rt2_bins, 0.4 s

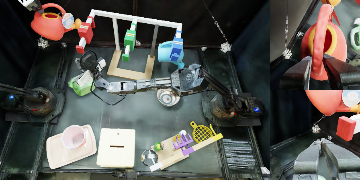R 132 256 231, 65 76 -2, 76 -65 2, 0. L 306 408 355, 27 -22 -94, -82 -57 -11, 15. Camera -317 -1 840, 45 -1 -89, 2 -100 2

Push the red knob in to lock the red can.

0 128 128 128 128 128 128 255 140 116 90 120 129 91 255
